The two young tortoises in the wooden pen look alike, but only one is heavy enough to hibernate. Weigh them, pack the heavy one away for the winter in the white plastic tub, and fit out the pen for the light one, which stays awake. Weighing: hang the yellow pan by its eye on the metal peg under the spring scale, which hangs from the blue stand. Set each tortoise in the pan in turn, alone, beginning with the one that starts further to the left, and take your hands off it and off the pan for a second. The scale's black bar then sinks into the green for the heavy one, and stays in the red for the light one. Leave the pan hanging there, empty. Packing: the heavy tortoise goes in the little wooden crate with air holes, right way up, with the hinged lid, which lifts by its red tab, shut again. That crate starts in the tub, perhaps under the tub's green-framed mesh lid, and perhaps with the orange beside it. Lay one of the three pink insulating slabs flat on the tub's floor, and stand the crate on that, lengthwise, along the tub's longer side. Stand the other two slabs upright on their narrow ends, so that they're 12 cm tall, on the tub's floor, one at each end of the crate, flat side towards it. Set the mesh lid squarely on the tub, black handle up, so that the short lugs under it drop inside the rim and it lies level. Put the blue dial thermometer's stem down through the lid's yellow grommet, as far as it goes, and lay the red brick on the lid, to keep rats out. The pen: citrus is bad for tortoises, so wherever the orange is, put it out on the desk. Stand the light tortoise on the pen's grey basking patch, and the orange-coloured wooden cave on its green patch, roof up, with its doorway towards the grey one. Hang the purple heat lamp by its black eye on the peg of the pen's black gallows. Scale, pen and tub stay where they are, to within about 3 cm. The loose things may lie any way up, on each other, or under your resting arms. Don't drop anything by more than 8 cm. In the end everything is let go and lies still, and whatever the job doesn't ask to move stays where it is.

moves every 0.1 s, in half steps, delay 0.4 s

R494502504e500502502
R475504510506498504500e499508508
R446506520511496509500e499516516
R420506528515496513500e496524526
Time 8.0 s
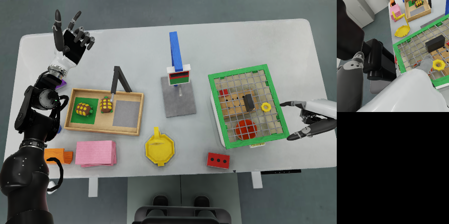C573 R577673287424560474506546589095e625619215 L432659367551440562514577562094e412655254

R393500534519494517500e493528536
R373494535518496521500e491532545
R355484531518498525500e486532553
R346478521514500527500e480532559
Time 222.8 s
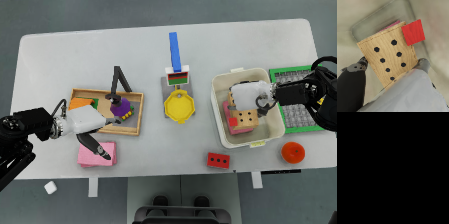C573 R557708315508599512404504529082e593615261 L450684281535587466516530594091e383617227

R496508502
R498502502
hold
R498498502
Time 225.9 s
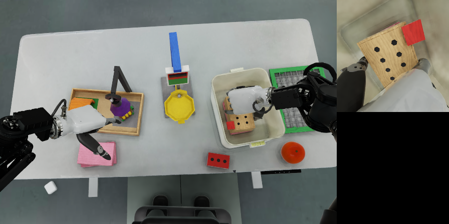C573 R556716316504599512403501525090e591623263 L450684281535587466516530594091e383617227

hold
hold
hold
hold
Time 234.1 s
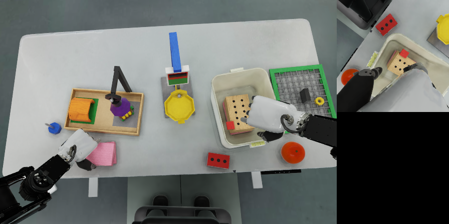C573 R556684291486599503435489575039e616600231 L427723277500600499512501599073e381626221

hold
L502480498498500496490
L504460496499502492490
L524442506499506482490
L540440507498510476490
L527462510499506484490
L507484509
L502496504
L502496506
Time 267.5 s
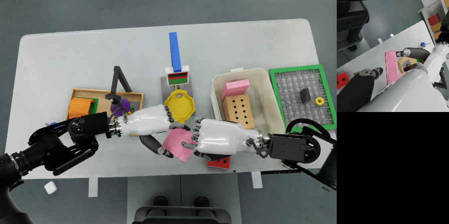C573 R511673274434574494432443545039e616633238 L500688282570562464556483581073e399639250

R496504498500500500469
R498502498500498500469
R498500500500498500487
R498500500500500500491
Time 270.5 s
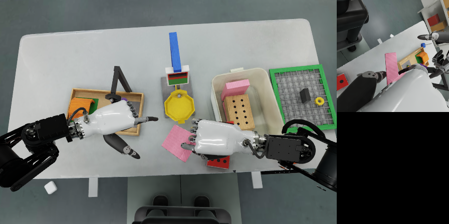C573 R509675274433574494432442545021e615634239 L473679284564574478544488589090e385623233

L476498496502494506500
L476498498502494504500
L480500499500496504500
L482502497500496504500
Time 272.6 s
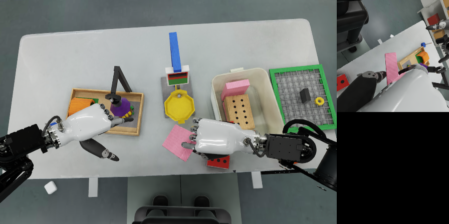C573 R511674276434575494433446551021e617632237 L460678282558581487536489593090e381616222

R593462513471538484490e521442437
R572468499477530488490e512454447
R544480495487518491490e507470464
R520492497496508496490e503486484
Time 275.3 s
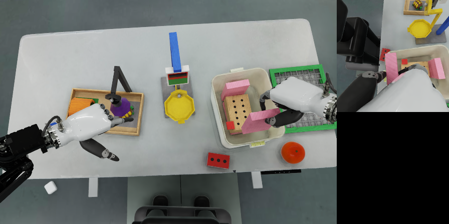C573 R558665293452586484492514599021e622610222 L460678282558581487536489593091e381616222

R500528500
R500532498
R500532498
R500528500
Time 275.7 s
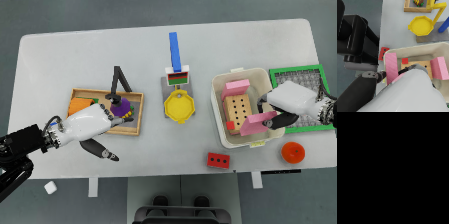C573 R557670293452586484492514599021e622611223 L460678282558581487536489593091e381616222

R500528500
R500530500
R500532498
R500532500
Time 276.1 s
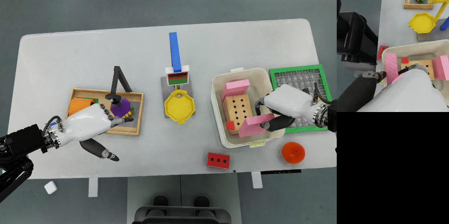C573 R557676293452586484492514599021e622613223 L460678282558581487536489593091e381616222

R500528500
R500528500
R500530500
R500532500
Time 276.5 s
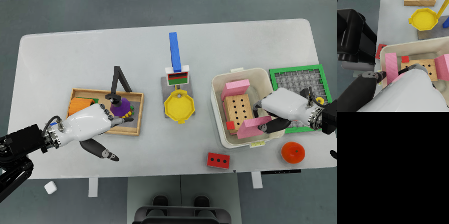C573 R557681293452586484492514599021e622614225 L460678282558581487536489593091e381616222

R498532498
R498528498
R500526500
R500524500
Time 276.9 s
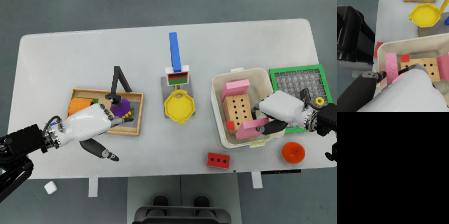C573 R558687293452586484492514599021e622616226 L460678282558581487536489593091e381616222

R500522498
R500520500
R500520500
R498518500
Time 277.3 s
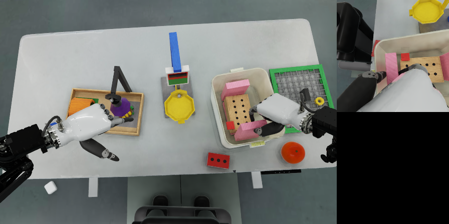C573 R557692293452586484492514599021e622618228 L460678282558581487536489593091e381616222

R500516500
R500514500
R500510500
R500510500
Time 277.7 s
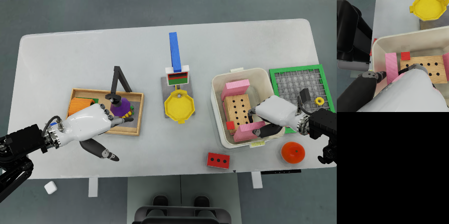C573 R557695293452586484492514599021e621619229 L460678282558581487536489593091e381616222

R500510500
R500512498
R500512500
R500512500
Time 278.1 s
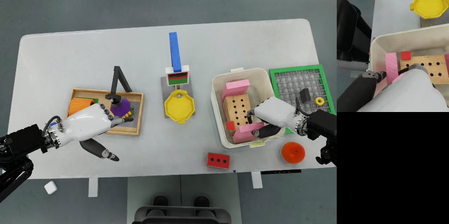C573 R557697293452586484492514599021e621620229 L460678282558581487536489593091e381616222

R500510500
R500510500
R500512500
R500512500
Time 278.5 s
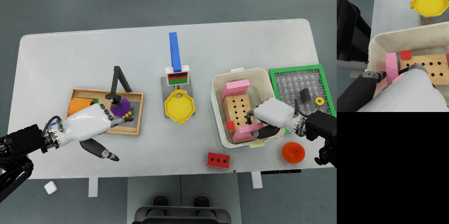C573 R557699293452586484492514599021e621621230 L460678282558581487536489593091e381616222

R500512500
R500510500
R500508500500500500524
R500504500500500500524
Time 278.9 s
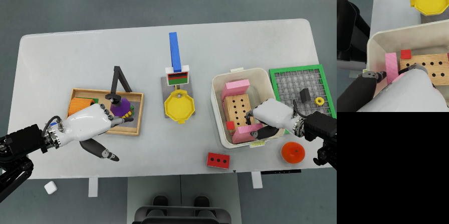C573 R557701293452586484492514599021e621622230 L460678282558581487536489593091e381616222

R500502500500500500516
hold
hold
hold
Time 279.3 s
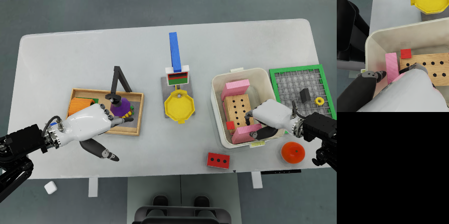C573 R557702293452586484492514599036e621623231 L460678282558581487536489593091e381616222

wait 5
R516476505500500498500
R529452510
R548438528507500488526
R563442537512498477526
R548426532509498483514
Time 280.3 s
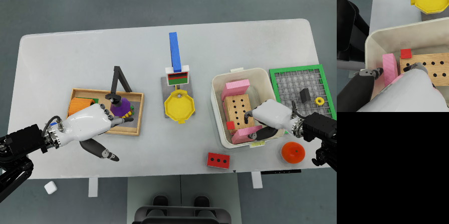C573 R558702293452586483492515599038e621621230 L460678282558581487536489593091e381616222

R527412520505500492500
R511442513
R504478506
hold
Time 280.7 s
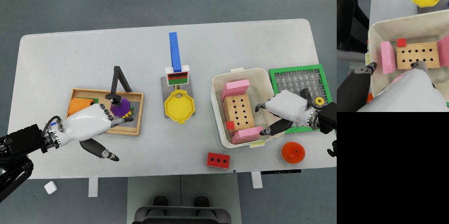C573 R568690297462591486492512599062e622617227 L460678282558581487536489593091e381616222

hold
hold
hold
R506500506502500498500e500500500
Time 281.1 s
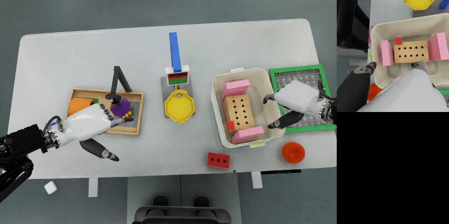C573 R569683299463592487492511599063e622614226 L460678282558581487536489593091e381616222

R520508524506502494500e497504508
R543520547509502489500e495512520
R559530565511502483500e492520531
R573540576514500477500e487526539
R583548574512500473500e485530543
R589554569508500471500e481532545
R592558559506498468500e479534543
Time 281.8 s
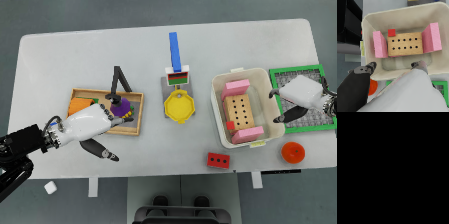C573 R578686307471595494495505600063e621616229 L460678282558581487536489593091e381616222

R587556547504496470500e479534541
R578552532500496472500e479532535
R566546523498496474500e480530529
R549536514497496482500e484524523
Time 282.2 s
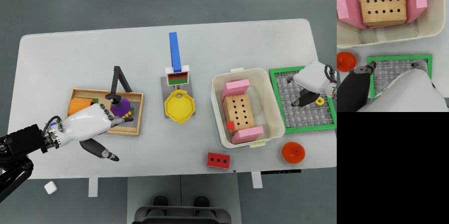C573 R597696322493600502494498600063e618621236 L460678282558581487536489593091e381616222

R526522506497498490500e489514513
R510512503e496506506
R500504500
hold
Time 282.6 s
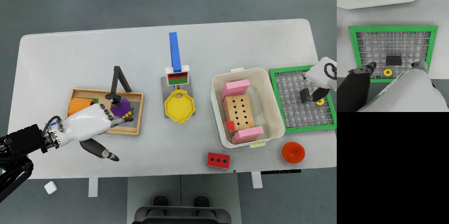C573 R612704327511599501491500600063e615626242 L460678282558581487536489593091e381616222

hold
hold
hold
R502514500
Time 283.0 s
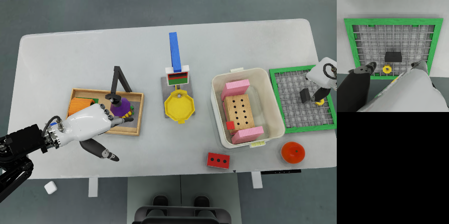C573 R613705327513599501491501600063e613628243 L460678282558581487536489593091e381616222

R502524500
R500530500
R498528500
R500520498
R500518498
R502518500
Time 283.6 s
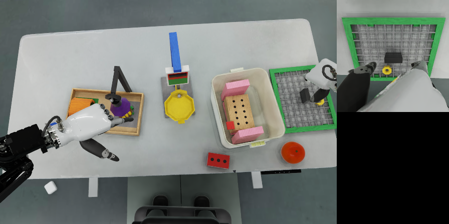C573 R614709327513599501491501600063e613629244 L460678282558581487536489593091e381616222

R500520500
R500518500
R500516500
R500514500
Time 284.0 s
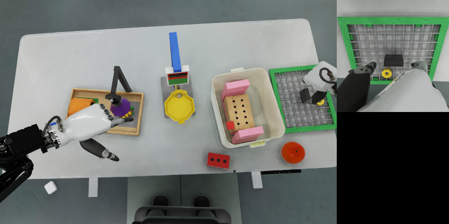C573 R614712327513599500491501600063e612631245 L460678282558581487536489593091e381616222

R500514500
R500512500
R500508500e496496506
R500508500e496496506
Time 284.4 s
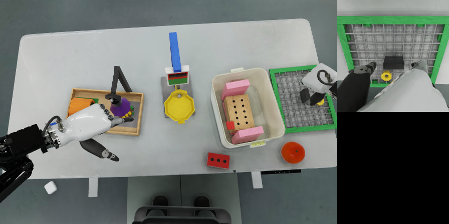C573 R614715327513599500491501600063e611633245 L460678282558581487536489593091e381616222

R497502510
R498506506
R498510502
R500510500
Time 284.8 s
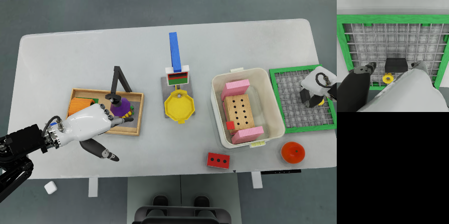C573 R615718326513599500491502600063e610634246 L460678282558581487536489593091e381616222

R500510500
R500512500
R498512500
R498510500
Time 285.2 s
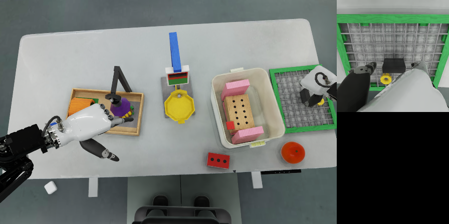C573 R615719327513599500491501600063e610634247 L460678282558581487536489593091e381616222

R498506500500500500463
R498504500500500500463
R498502500500500500484
R498502500500500500486
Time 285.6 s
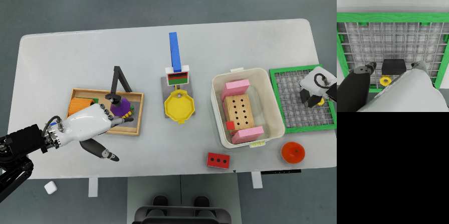C573 R615720327513599501491501600063e609636247 L460678282558581487536489593091e381616222

R498502500500500500486
R498502500500500502486
hold
hold
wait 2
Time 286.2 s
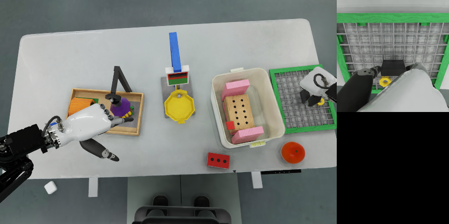C573 R615721327513599501491501600045e609636247 L460678282558581487536489593091e381616222

R498472498
R498444496
R502406496502498502490
R500386496502496502490
R490374497504494502490
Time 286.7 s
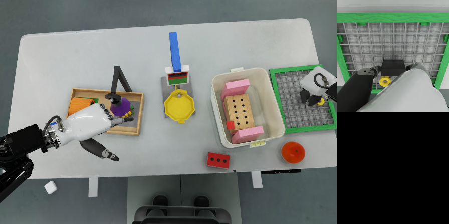C573 R614720327513599500491502600045e610634246 L460678282558581487536489593091e381616222

R478372498504494502490
R456382497504494502490
R438392495504494502490
R456434499502494502490
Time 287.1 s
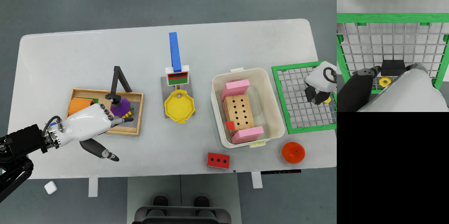C573 R612702324511599499488503599045e615624242 L460678282558581487536489593091e381616222

R486470505
R502492502
R502496500
R502496502
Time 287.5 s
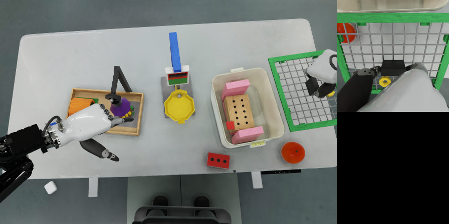C573 R602683323509600500483502599045e617616238 L460678282558581487536489593091e381616222

R502496502
R502496502
hold
hold
hold
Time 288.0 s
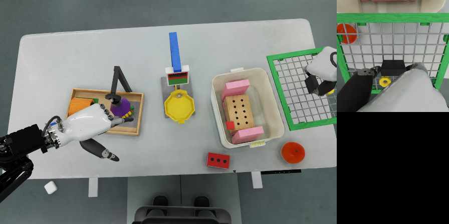C573 R603682323509600500483502599045e617615238 L460678282558581487536489593091e381616222

R490498503e500498500
R461494509504498502490e496494506
R423490516508496507490e491490513
R392486518509494509490e484484521
R375484511507494509490e478478526
R366484498506494506490e474472530
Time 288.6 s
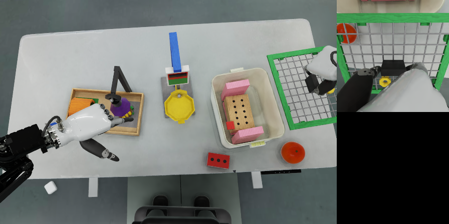C573 R600682324509600501484501599045e616614239 L460678282558581487536489593091e381616222

R371486484504494502490e470468530
R388492468500496496490e468466526
R409498457499498492490e468464524
R431502451497498490490e471466518
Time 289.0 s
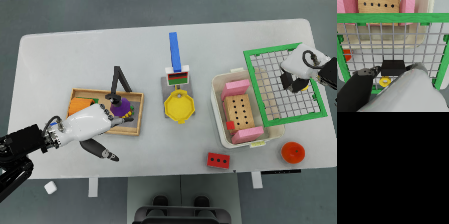C573 R578681325503600505482496598045e612610242 L460678282558581487536489593091e381616222

R453502454497498488490e475470514
R473502462499498490490e479474508
R486502477498498494490e488484505
R490496493e494494502
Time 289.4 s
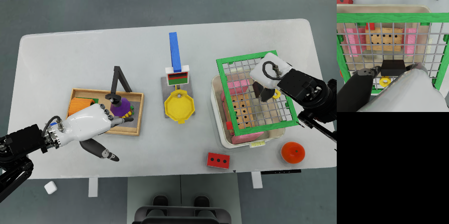C573 R560682316508600503482498598045e607604247 L460678282558581487536489593091e381616222

hold
hold
hold
hold
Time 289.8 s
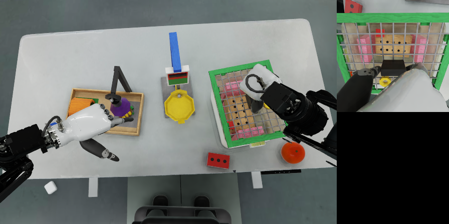C573 R557682311512599502481501598045e604601248 L460678282558581487536489593091e381616222

R500506500
R502512500
R502516500
R502514500
R502512500
R502512500
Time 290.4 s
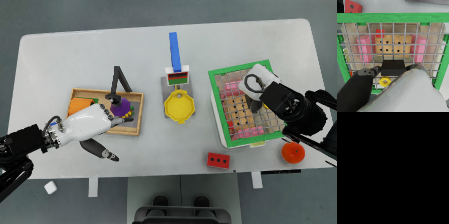C573 R557683311512599502481500598045e604601249 L460678282558581487536489593091e381616222

R504514500
R502512500500502498490
R502512500
R500512498
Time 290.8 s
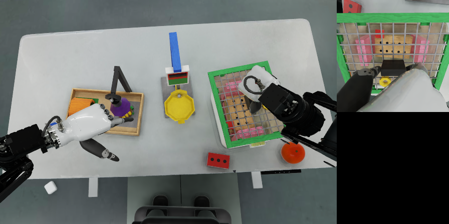C573 R557685311512599502481501598045e603602249 L460678282558581487536489593091e381616222

R502514498
R502512500
R502512500
R500512500
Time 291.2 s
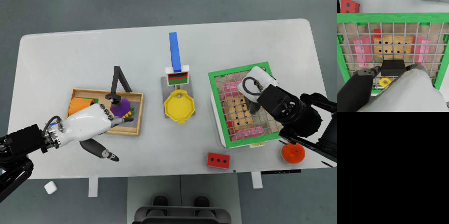C573 R557687311513599502482501598045e603603250 L460678282558581487536489593091e381616222

R502510498
R502506500500500500527
R502504500500500500527
R502504500500500500518
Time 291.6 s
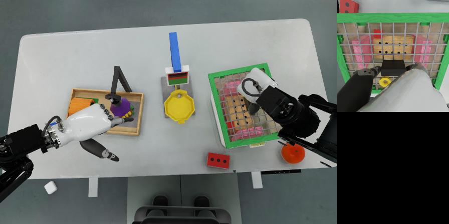C573 R557688311513599502482501598045e603603251 L460678282558581487536489593091e381616222

R502504500
hold
hold
hold
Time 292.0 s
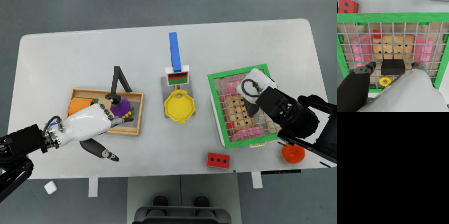C573 R557689312513599502482500598065e603604251 L460678282558581487536489593091e381616222

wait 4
R496472498500500502500
R492444497
R495438490505496516500
R498450478508494531500
R510474471506498529494
R512490473506498523494
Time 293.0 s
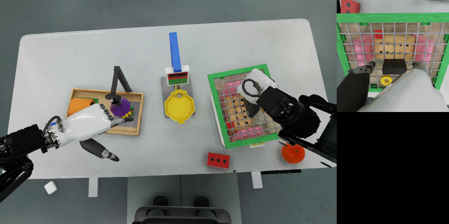C573 R556685311513599501482501598065e605603248 L460678282558581487536489593091e381616222

R508502471503498518500
R508504473501500518500
R505502484501500510500
R507502484501500508500
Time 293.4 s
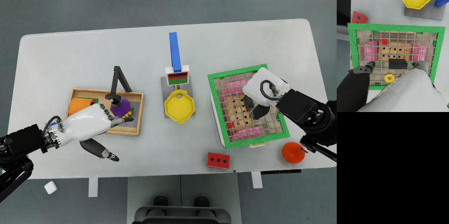C573 R556678306494600506477492597063e612602239 L460678282558581487536489593091e381616222

R503500482503498512500
R506502478501498514500
R505502480501500512500
R505500482501500510500
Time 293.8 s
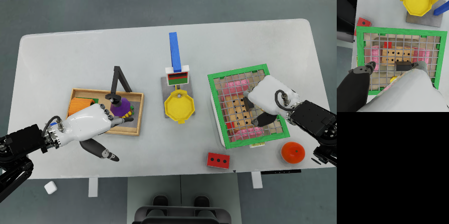C573 R556679302485599507477489597063e616604232 L460678282558581487536489593091e381616222

R503500484501500510500
R503500488501500508500
R503502488500498506500
R501502488500498506500
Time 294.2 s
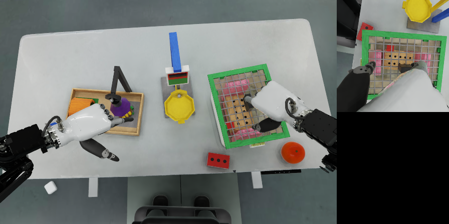C573 R557679298476597508477486596063e619605228 L460678282558581487536489593091e381616222

R503500490502500506500
R501500490502500506500
R501500490502500506500
R501500488500498506500
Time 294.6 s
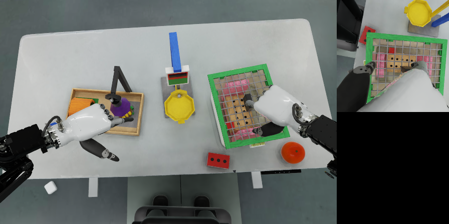C573 R557679296471595509476484596063e620605224 L460678282558581487536489593091e381616222

R501500488500498506500
R503500492502500506500
R503502490501500508500
R501502488499498508500
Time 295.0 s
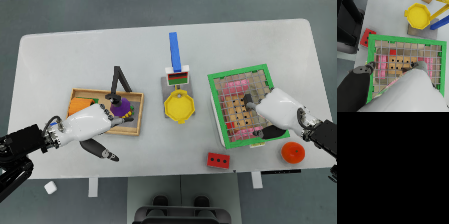C573 R557679294467594509476482595063e621606222 L460678282558581487536489593091e381616222

R501502488500500506500
R502500494
hold
hold
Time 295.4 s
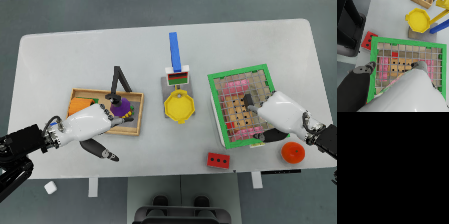C573 R557679292462592509476480595063e622606220 L460678282558581487536489593091e381616222

hold
hold
L481510511498494502500e500500498
L433538537496478504500e498500496
